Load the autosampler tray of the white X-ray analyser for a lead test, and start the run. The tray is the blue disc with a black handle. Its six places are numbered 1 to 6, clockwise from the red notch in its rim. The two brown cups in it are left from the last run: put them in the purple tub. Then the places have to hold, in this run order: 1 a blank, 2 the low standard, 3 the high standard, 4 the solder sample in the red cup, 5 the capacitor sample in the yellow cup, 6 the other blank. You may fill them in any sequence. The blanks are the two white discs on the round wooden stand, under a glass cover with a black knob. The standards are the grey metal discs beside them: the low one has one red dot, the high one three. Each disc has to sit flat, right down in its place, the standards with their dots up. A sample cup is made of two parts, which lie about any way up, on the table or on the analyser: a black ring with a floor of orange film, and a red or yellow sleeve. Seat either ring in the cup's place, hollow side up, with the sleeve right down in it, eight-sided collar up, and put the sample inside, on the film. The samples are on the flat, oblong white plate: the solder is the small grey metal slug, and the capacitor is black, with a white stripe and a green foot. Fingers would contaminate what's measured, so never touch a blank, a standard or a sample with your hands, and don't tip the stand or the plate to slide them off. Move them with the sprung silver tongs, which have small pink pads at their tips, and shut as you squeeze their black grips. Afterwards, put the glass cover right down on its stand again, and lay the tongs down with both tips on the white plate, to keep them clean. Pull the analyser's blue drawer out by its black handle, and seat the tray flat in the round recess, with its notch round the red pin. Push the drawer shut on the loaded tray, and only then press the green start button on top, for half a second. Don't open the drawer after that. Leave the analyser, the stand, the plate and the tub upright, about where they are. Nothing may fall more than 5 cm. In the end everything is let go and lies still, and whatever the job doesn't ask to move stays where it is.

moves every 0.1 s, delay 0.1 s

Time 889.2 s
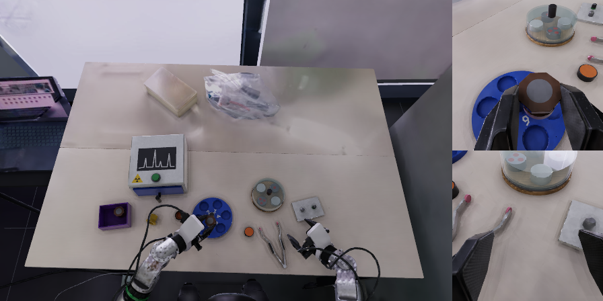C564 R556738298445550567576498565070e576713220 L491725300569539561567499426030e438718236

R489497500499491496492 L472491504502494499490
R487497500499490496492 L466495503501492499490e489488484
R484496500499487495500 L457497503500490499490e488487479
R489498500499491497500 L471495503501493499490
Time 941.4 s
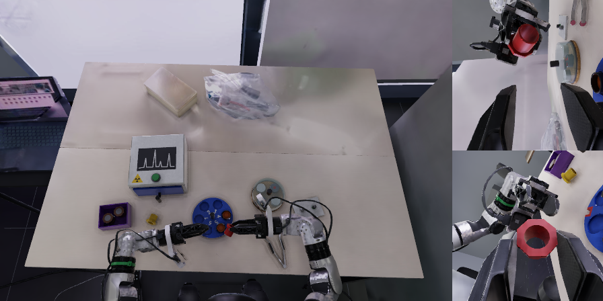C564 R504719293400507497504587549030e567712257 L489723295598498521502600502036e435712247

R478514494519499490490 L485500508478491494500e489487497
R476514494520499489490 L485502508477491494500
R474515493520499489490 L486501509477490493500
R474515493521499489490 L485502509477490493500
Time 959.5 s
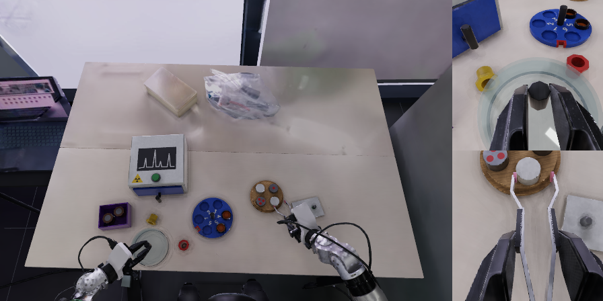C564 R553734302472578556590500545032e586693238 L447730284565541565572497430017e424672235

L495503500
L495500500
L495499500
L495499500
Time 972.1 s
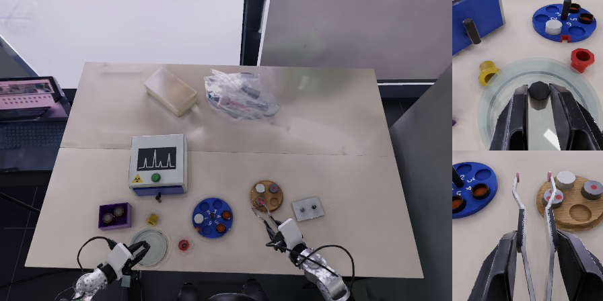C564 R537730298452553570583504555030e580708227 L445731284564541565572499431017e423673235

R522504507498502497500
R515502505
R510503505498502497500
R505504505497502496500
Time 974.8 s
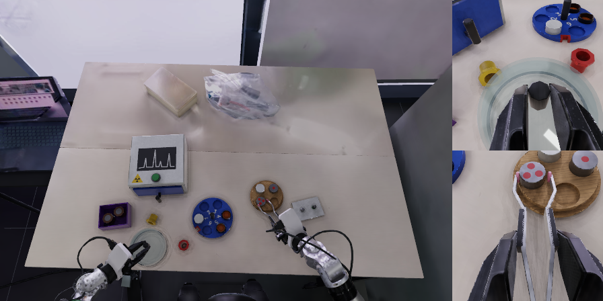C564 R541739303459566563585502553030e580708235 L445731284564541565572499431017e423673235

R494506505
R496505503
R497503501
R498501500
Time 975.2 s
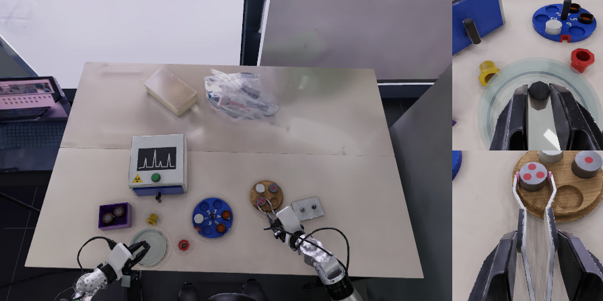C564 R540740305459566563585502553030e580709237 L445731284564541565572499431017e423673235

R498501500
R497500500
R498501500
hold
hold
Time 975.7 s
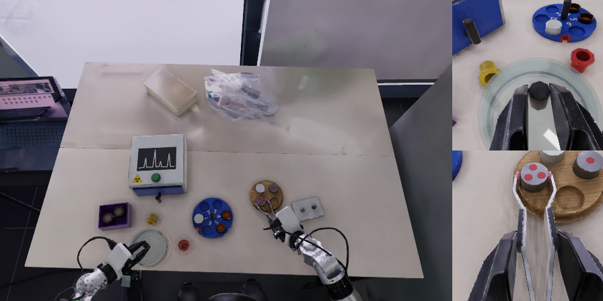C564 R540740305459566563585502553030e579709237 L445731284564541565572499431017e423673235

hold
hold
R499500500500500500490
hold
R500500500500500500492
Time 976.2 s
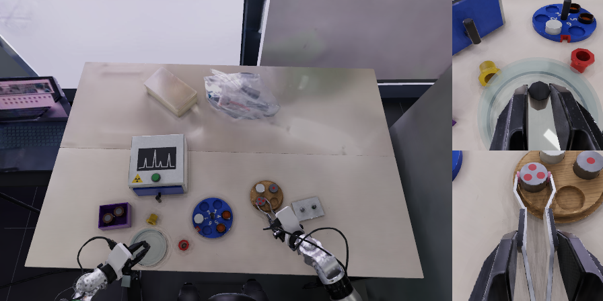C564 R540740305459566563585502553029e579709237 L445731284564541565572499431017e423673235

R500500500500500500492
R500500500500500500492
R500498500
R500495500
R500491501
R500487501
R496481501501499501490
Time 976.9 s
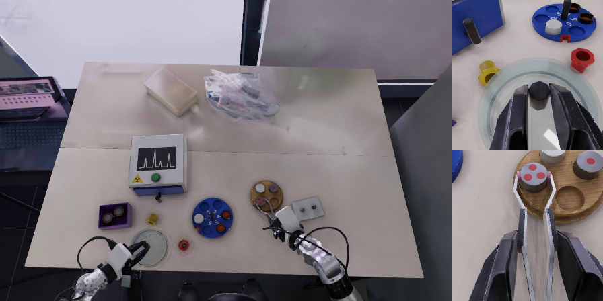C564 R540739305459566563585502553029e579709238 L445731284564541565572499431017e423673235

R493478500
R480480500501495501490
R469484499501492501490
R467489497501492501490
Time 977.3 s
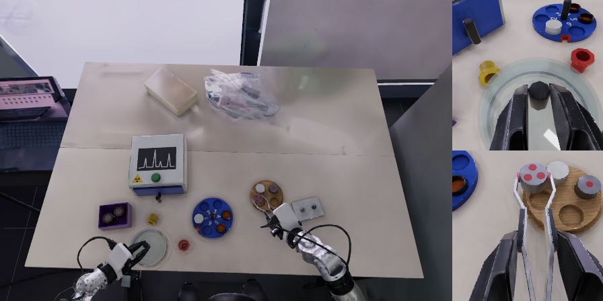C564 R535732306456565562583501556029e579708242 L445731284564541565572499431017e423673235

R465494495500492501490
R463495495500491501490
R459494496500490501490
R463499496498491498490
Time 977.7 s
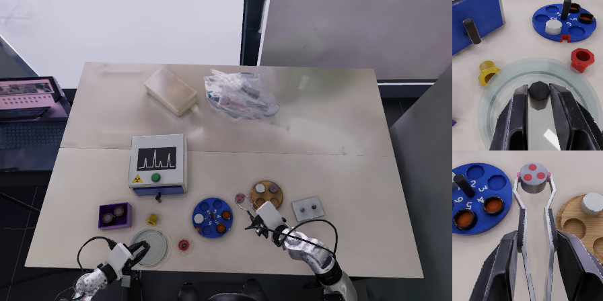C564 R522729306449563559576502565029e574710250 L445731284564541565572499431017e423673235

R468503496496492496490
R475506496495494495490
R480506496495495496490e491491518
R487505497496497497490e499489512
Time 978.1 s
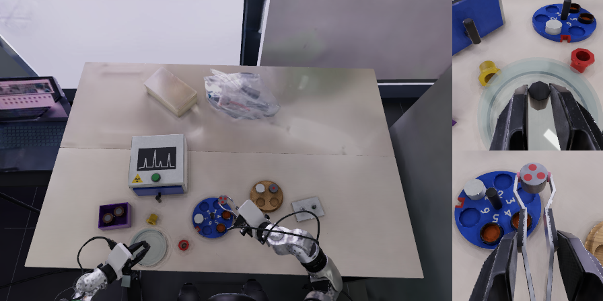C564 R511729305446566552570501572029e567710259 L445731284564541565572499431017e423673235

R493507499496498497490
R495509500496499497490
R497509502496500497490
R497508501496500497490
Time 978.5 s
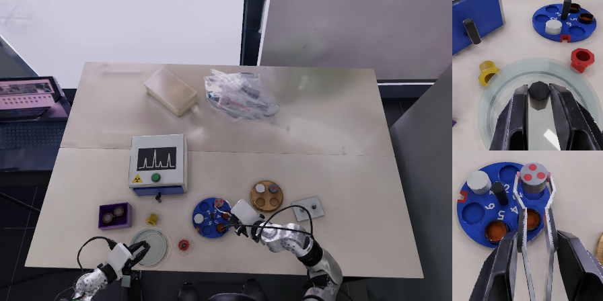C564 R509732304448571547568501573029e566707262 L445731284564541565572499431017e423673235

R498507502497500497490
R498507501497500497490e499492507
R498507502497500497490e500491508
R497503501
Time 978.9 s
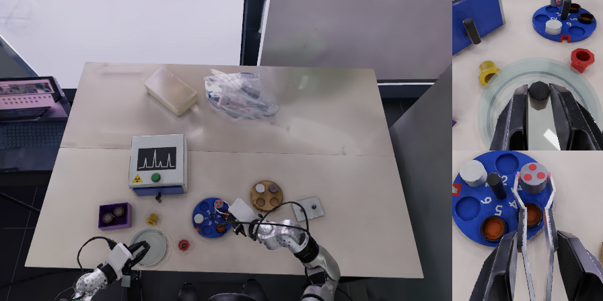C564 R508735305452576544568501573029e565707264 L445731284564541565572499431017e423673235

R497500500
R498498501
R498497502
R498497502
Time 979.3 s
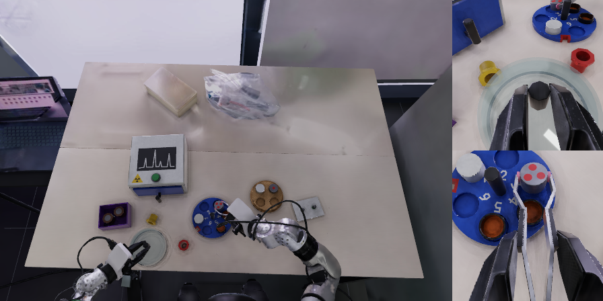C564 R508736305453577542568502573029e565705265 L445731284564541565572499431017e423673235

R498496502
R499497502
R499498501
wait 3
R499502501
R499505503
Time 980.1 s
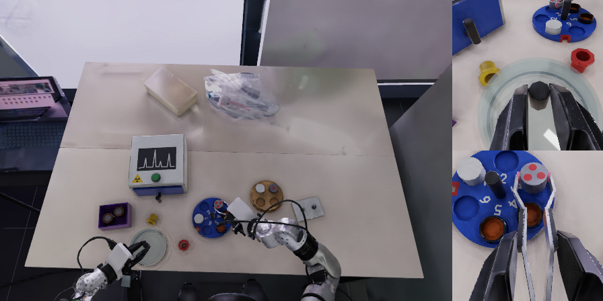C564 R508736305452577543568502573029e565705265 L445731284564541565572499431017e423673235

R499505503
R499507503
R497507502
R498506502
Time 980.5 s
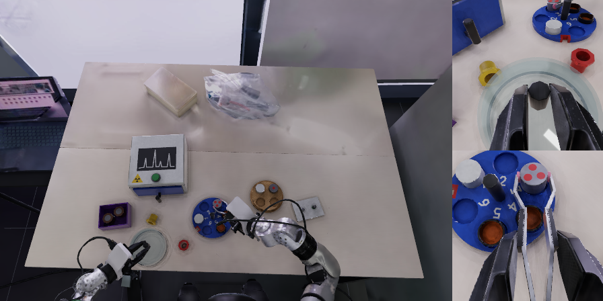C564 R507737306451576543568502573029e565705265 L445731284564541565572499431017e423673235

R500504501
R501502500
hold
hold
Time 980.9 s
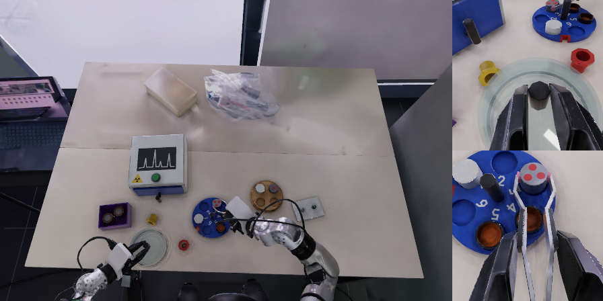C564 R507738306452576543568502573029e564706265 L445731284564541565572499431017e423673235

R500501499501500499509
R500501499
hold
hold
hold
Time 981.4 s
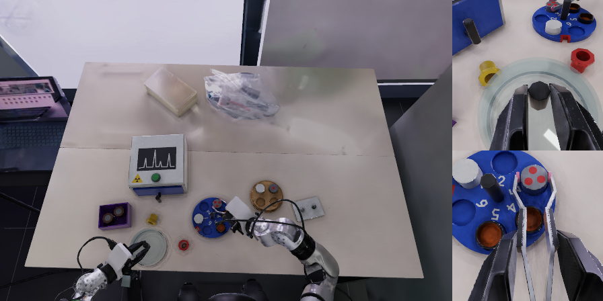C564 R507738306452576543568501573030e564706265 L445731284564541565572499431017e423673235

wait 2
R506494498
R512488496
R525487498500500501500
R534489503501500502500
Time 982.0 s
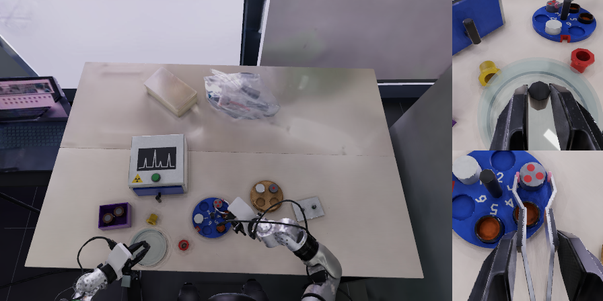C564 R510736306452577543568501573030e567704264 L445731284564541565572499431017e423673235

R533492505502500503500
R532492508504499504500
R534492510504499504500
R539492513504500503500
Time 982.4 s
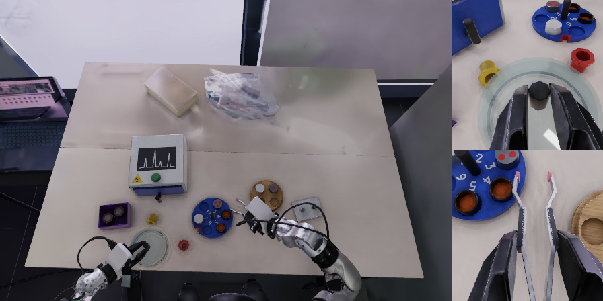C564 R522735306451575543568502573030e576700258 L445731284564541565572499431017e423673235

R538492513504500504500
R540493514504501504500
R541493514505500504500
R528493511505500503500
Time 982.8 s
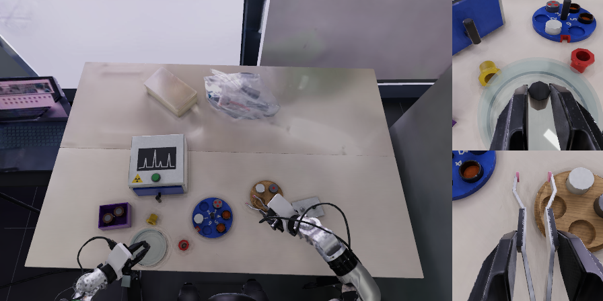C564 R536734308447572545568504574030e582695250 L445731284564541565572499431017e423673235

R529494511504501502500
R530494511504501502500
R536495512504502501500
R531495510503501501500
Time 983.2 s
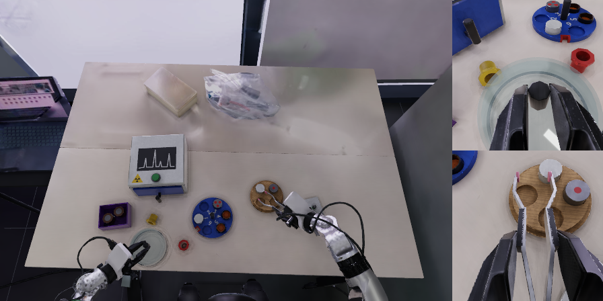C564 R545734311445569547567503574030e584693247 L445731284564541565572499431017e423673235

R522494507
R518499507502501500500
R515502507
R515504508502502501500
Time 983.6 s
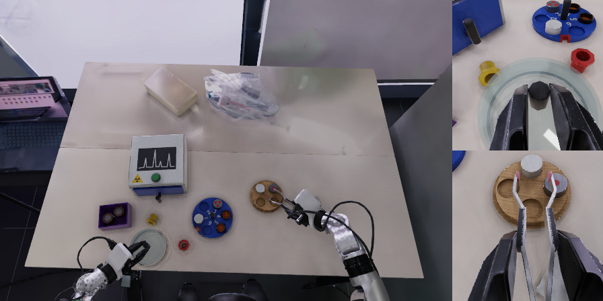C564 R552733313444567548567503574030e585693246 L445731284564541565572499431017e423673235

R512504506
R511503506
R511504504
R511503505
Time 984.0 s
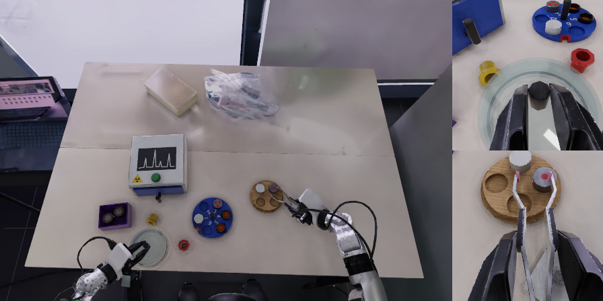C564 R555736315443566549568503573030e584694246 L445731284564541565572499431017e423673235

R511502506502501500500
R508500504
R506498503
R505498501
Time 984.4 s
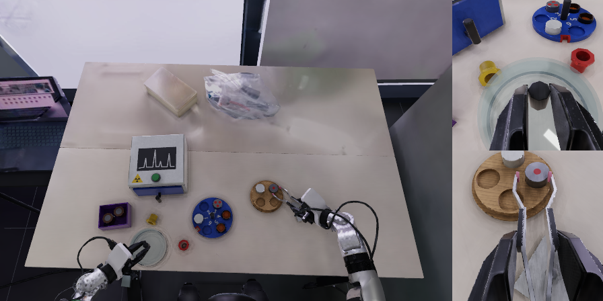C564 R556737316443565550568502574030e584695247 L445731284564541565572499431017e423673235

R505498501
R505498501
R505498501
R504498501
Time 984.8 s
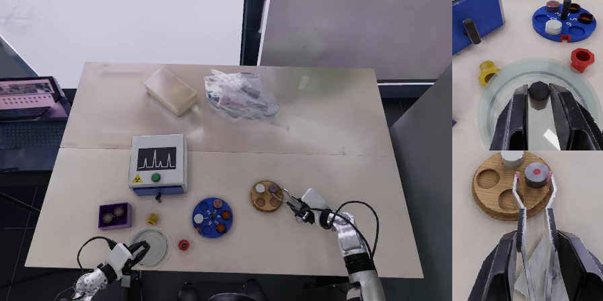C564 R557737316443565550568502574030e584695247 L445731284564541565572499431017e423673235

R503498501
R502499501
hold
hold
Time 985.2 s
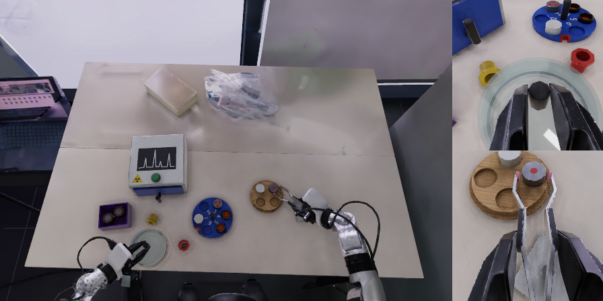C564 R557737316444565551568502573030e584695247 L445731284564541565572499431017e423673235

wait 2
R497503502
R495506504500499499500
R494508505
R495508504
R495507503
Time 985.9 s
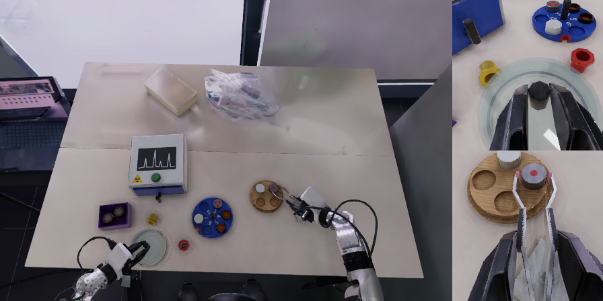C564 R556738317444565551568502573030e583696248 L445731284564541565572499431017e423673235

R495506504
R494506505
R493506505
R495505503
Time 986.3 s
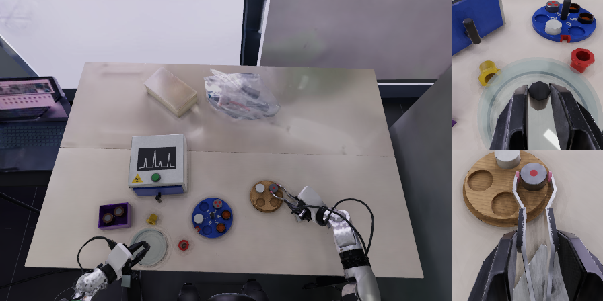C564 R555740319444565551568502573030e582697249 L445731284564541565572499431017e423673235

R497503501
R498502500
R497501500
R497501500
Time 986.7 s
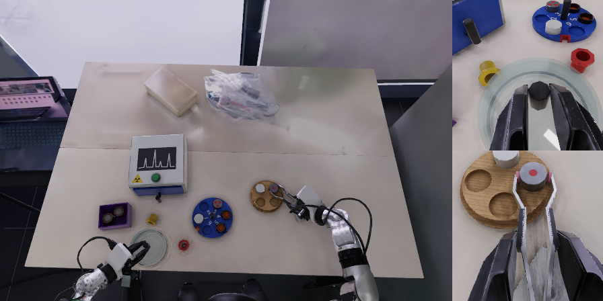C564 R555740319444566551568502573030e582698250 L445731284564541565572499431017e423673235

R497501500
R497501500
R498500500
hold
hold
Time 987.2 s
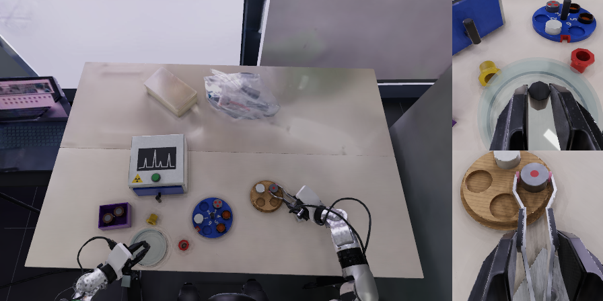C564 R554740319444566550568501574030e581698250 L445731284564541565572499431017e423673235

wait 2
R500500500501500500490
hold
R500500500501500500492
R500500500500500500492
R500500500500500500492
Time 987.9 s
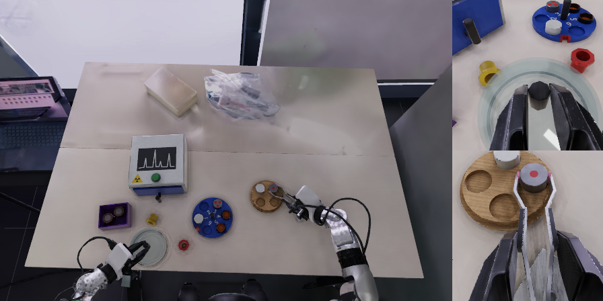C564 R554741319444566551568500574029e581698250 L445731284564541565572499431017e423673235

R500498500
R500495500
R500491501
R500487501
R500480502502500502490
R500476502503501503490
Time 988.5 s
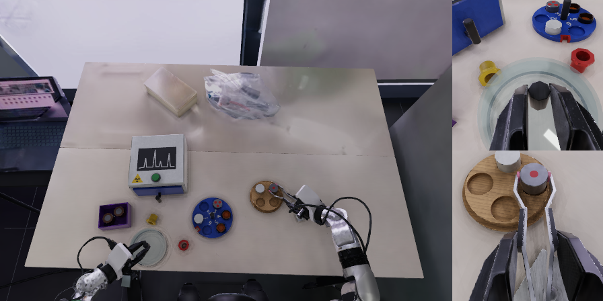C564 R554738319444566550567501574029e582697250 L445731284564541565572499431017e423673235

R500472502507501508490
R499471502511501512490
R492470502513497515490
R484466503515494516490
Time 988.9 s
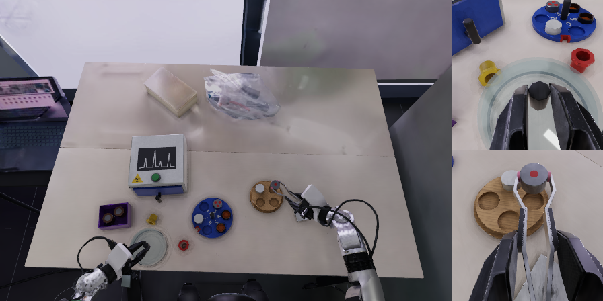C564 R554731319439557555568501573029e583696247 L445731284564541565572499431017e423673235

R473471502511489512490
R466478499507486508490
R470485499504487504490
R469492497502486501490
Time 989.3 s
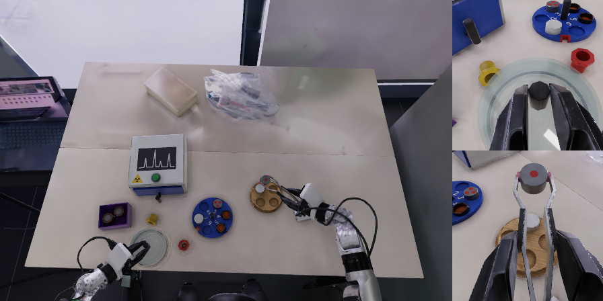C564 R544722320425541552558500582029e582697248 L445731284564541565572499431017e423673235

R465494496500484500490
R469495497499486499490
R469498496498486498490
R466498496498485498490
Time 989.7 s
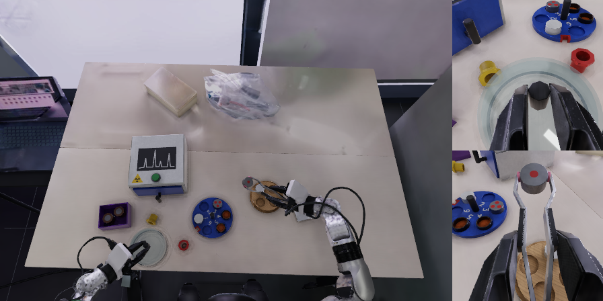C564 R532718319416539538541499591029e579697254 L445731284564541565572499431017e423673235

R469498497499487499490
R470499497499487498490
R467498496498485497490
R470498497499487498490
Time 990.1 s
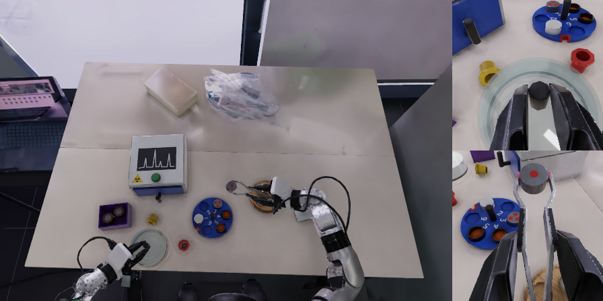C564 R520717318411541523524499597029e574697262 L445731284564541565572499431017e423673235

R470503497498487495490
R467505497498485493490
R473504498499488494490
R482514499499491489490
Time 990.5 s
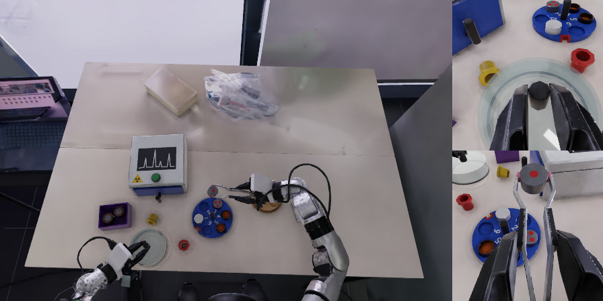C564 R508716317411545506506500600029e566695270 L445731284564541565572499431017e423673235

R483521498499492485490
R486527499500493481490
R496530500500497480490
R501524501500500484490
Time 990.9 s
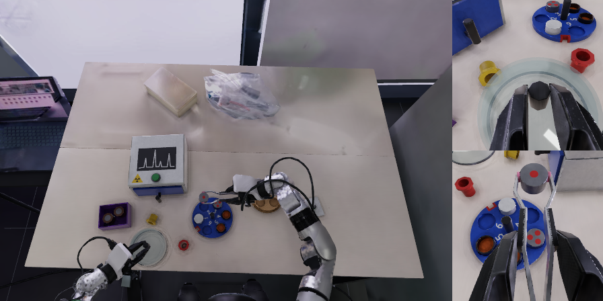C564 R502723316420559497497501600029e559693275 L445731284564541565572499431017e423673235

R500519501501500488490
R499515501501500491490
R498513501501500493490
R498510502501500494490
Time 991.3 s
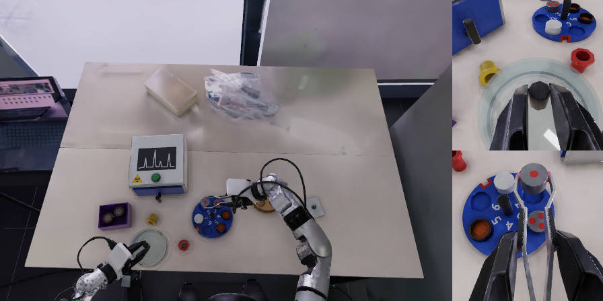C564 R502731316429570496496502600029e556693276 L445731284564541565572499431017e423673235

R498508502501500495490
R498507502501500495490
R498507502501500495490
R498507502501500495490
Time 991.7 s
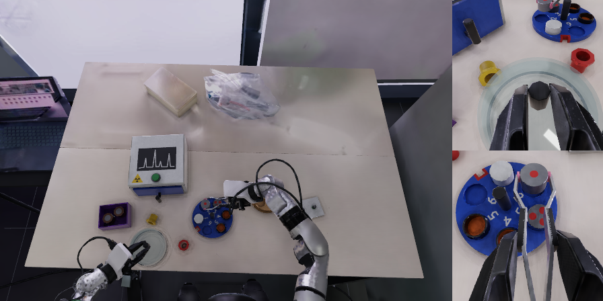C564 R502734316432574496496502600029e555693276 L445731284564541565572499431017e423673235

R499505502501500496490
R499501502
R499499502
R498498502e498503500
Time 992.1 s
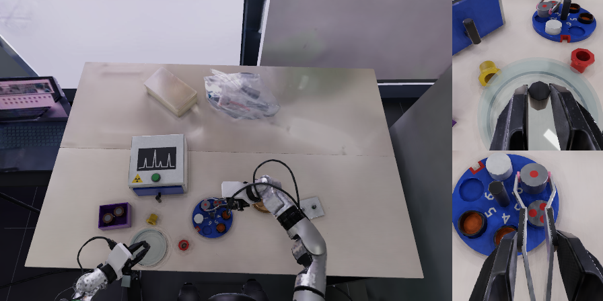C564 R502736316435576496497502600029e554693276 L445731284564541565572499431017e423673235

R498498501e498503500
R499498502
R500498501
hold
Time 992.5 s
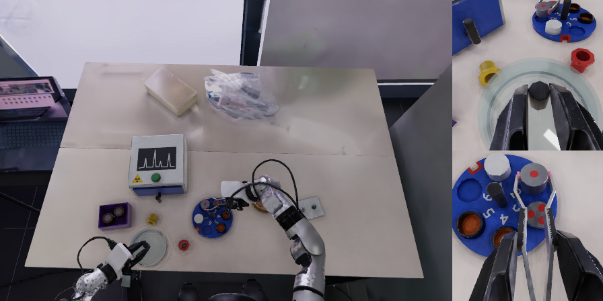C564 R502736316436577497497502600029e553694276 L445731284564541565572499431017e423673235

hold
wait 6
R499503499
R498505498501500501490
R497507498
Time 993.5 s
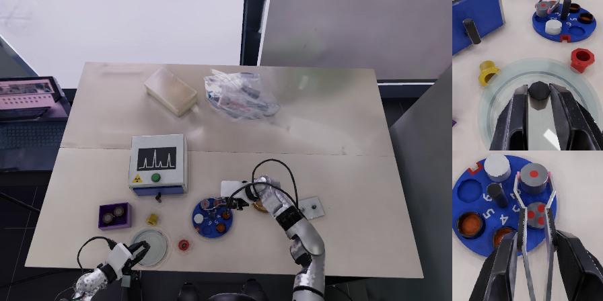C564 R501736316436576497497501600029e553694276 L445731284564541565572499431017e423673235

R496507499
R496507500
R498506500
R501505500
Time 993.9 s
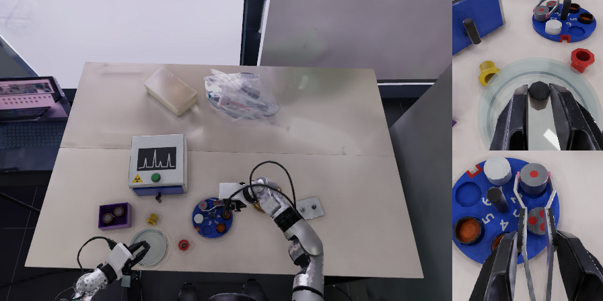C564 R499737316435576497496500600029e552695276 L445731284564541565572499431017e423673235

R502504500
R501504499
R501504499
R501503499
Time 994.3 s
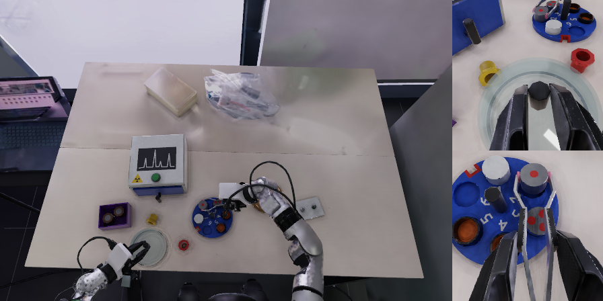C564 R499738316435576498496500600029e552695276 L445731284564541565572499431017e423673235

R501503499
R501503499
R501503499
R501502499
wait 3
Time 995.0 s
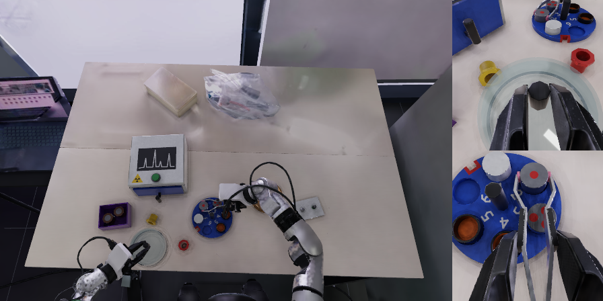C564 R500739316435576497497501600029e552696276 L445731284564541565572499431017e423673235

R499498501
R499498501
hold
R500498501
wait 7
R500500500500500500509
hold
hold
hold
